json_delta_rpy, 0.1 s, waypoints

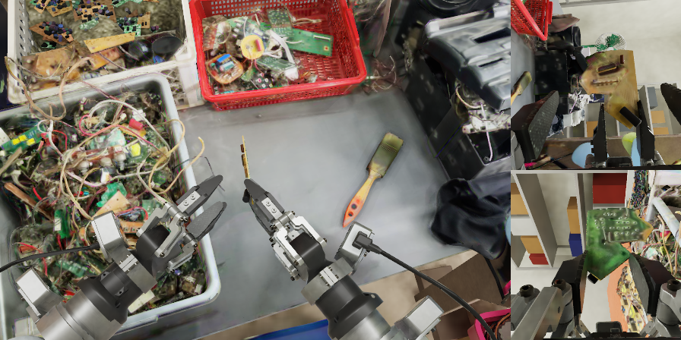R 557 3 246, 89 46 -1, 0 -1 -100, 37. L 569 38 234, 57 -82 0, 0 0 100, 82. Camera 336 35 825, 40 -7 -92, -18 -98 0

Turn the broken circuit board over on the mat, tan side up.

{"right": {"position": {"x": -0.2, "y": 0.2, "z": -1.9}, "rotation": {"roll": 0.1, "pitch": 0.2, "yaw": 0.0}, "grip": 0.21}, "left": {"position": {"x": 4.5, "y": -5.8, "z": 0.7}, "grip": 0.82}}
